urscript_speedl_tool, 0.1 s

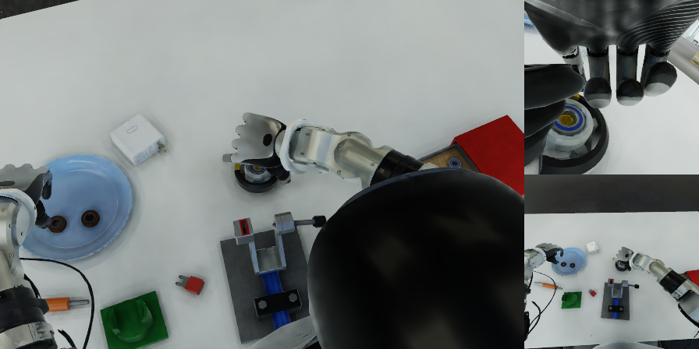R -1 692 421, 8 98 18, 91 0 -42, 80, tips -15 -45 139, -18 -143 131, 5 -76 88, 19 -80 85, 30 -85 75. L -296 654 328, 0 100 -1, -18 1 98, 30, tips -3 75 135, -5 119 134, 7 79 84, 22 81 85, 36 82 77. Camera 714, 0 86 50, 100 0 0

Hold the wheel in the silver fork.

speedl(in_tool([0.000, 0.002, -0.005, 0.00, -0.03, 0.03]), a=5) # right
rq_move(94) # right
set_thumb([0.020, -0.053, 0.003]) # right
set_index([0.032, 0.068, 0.023]) # right
set_middle([0.000, 0.000, 0.000]) # right
set_ring([0.000, 0.000, 0.000]) # right
set_little([0.000, 0.000, 0.000]) # right
speedl(in_tool([0.000, 0.000, 0.000, 0.00, 0.00, 0.00]), a=5) # left
rq_move(153) # left
set_thumb([0.000, 0.000, 0.000]) # left
set_index([0.000, 0.000, 0.000]) # left
set_middle([0.000, 0.000, 0.000]) # left
set_ring([0.000, 0.000, 0.000]) # left
set_little([0.000, 0.000, 0.000]) # left
